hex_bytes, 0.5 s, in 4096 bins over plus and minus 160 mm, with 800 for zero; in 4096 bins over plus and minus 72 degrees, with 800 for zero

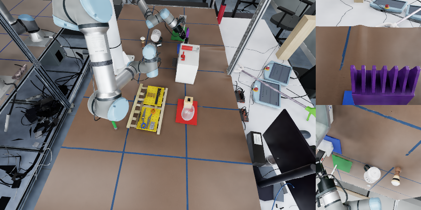R -27 742 1062, 5 46 88, -95 29 -9, 64. L 280 892 1396, 70 71 -6, -7 -1 -100, 43. Camera 1014, 1 82 57, 100 -1 0

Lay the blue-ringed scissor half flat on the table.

8008008008008008004F17FE809801800800800E75
